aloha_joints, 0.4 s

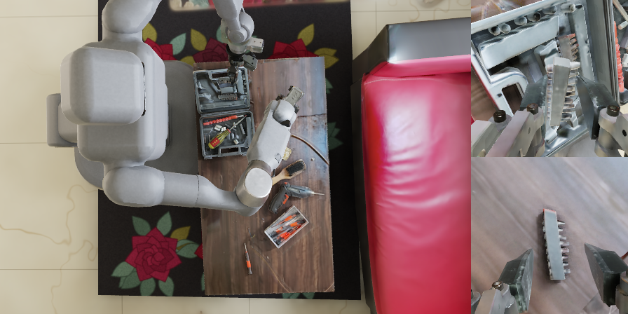R joints 9 81 -93 65 96 -30 11, 482 67 48, 18 25 -95, 82 -58 0, 47. L joints -13 -39 101 -100 -120 21 -8, 266 146 92, -9 -45 -89, -17 -87 46, 25. Camera 327 -140 1992, -3 0 -100, 100 -1 -3
[-0.224, -0.673, 1.765, -1.748, -2.086, 0.370, -0.138, 0.28, 0.151, 1.419, -1.626, 1.138, 1.677, -0.517, 0.188, 0.53]

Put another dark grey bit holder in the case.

[-0.226, -0.674, 1.770, -1.748, -2.089, 0.367, -0.136, 0.00, 0.149, 1.423, -1.631, 1.129, 1.673, -0.515, 0.181, 0.55]
